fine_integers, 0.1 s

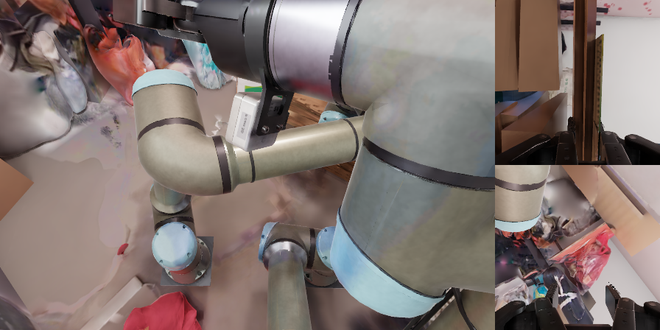R 85 127 1028, 57 77 -30, -55 62 55, 56. L 488 -305 649, 89 -44 -11, 12 1 99, 21. Camera -181 31 1202, 49 -1 -87, 1 -100 1
8537,12658,102768,-3135,19945,10384,5577,48849,-30520,64911,14459,9685,7875,2150

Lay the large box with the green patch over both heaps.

8538,12658,102762,-3143,19946,10396,5561,48845,-30540,64884,14454,9688,7873,0
